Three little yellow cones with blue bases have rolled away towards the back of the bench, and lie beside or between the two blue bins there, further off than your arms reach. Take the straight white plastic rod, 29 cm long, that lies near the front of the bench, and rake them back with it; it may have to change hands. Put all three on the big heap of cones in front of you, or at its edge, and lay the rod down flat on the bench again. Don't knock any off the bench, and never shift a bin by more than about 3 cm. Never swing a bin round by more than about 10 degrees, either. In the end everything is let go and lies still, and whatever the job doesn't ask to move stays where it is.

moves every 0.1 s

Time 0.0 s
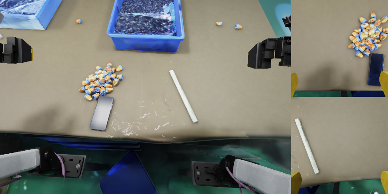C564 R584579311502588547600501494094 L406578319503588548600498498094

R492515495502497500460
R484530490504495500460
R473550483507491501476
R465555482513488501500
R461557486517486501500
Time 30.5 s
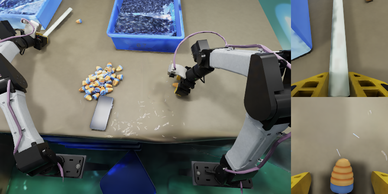C564 R536651337457590509523502597072 L354643416518547586589530465021

L500497499
L500497499
L501497499
L501497499
L500496499
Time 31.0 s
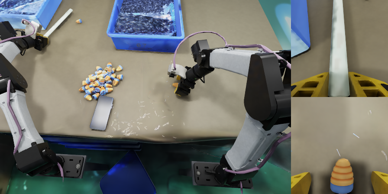C564 R536651337457590509523502597072 L354644415518548586589529465021

L500493500
L499491501
L500491501
L499492501
L500495501
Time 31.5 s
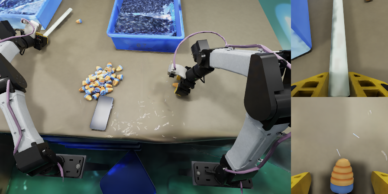C564 R536651337457590509523502597072 L354642415518547586589530465021

L500498500
hold
hold
R500500501500500500495 L500500500500500500507
R500501501500500500495
R500501501500500500494
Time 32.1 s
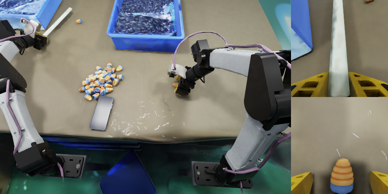C564 R536651337457590509523502597066 L354642415518547586589530465022

R500501501500500500494
R500501501500500500494
R500501501500500500494
R500501500500500500494
R500501500500500500494
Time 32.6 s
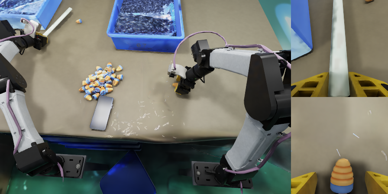C564 R536651337457590509523502597056 L354642415518547586589530465022

R500501500500500500494
R500501500500500500494
R500501500500500500494
R500501500500500500494
R500501500500500500494
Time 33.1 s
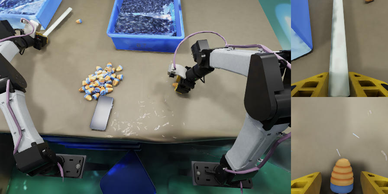C564 R536651337457590509523502597045 L354642415518547586589530465022

R500501500500500500494
R500501500500500500494
R500501500500500500494
R500501500500500500494
R500501500500500500494
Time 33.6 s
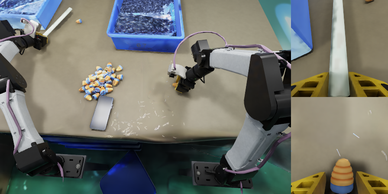C564 R536652337457590509523502597034 L354642415518547586589530465022

R500500500500500500494
R500501500500500500494
R500500500500500500494
R500500500500500500494
R500500500500500500494
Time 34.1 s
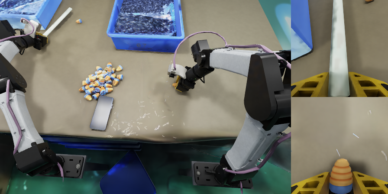C564 R536652337457590509523501597026 L354642415518547586589530465022

R500500500500500500494
R500500500500500500495
R500500500500500500495
R500484500500500500507 L500508499496499501500
R500467500 L499516498493498502500
R487453500500503500500 L499520497492498503500
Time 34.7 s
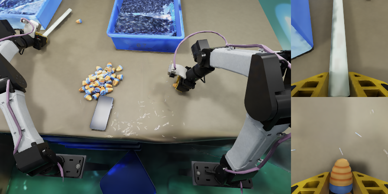C564 R536649336457590507523503597025 L353642415516549586589530466022

R473441501502506500500 L500523497492498502500
R445454498502511500500 L503527496493500502500
R426474493500516500500 L505527496494501501500
R417492491498522500500 L508526497495505503500
R416498497499526501500 L509527496496508504500
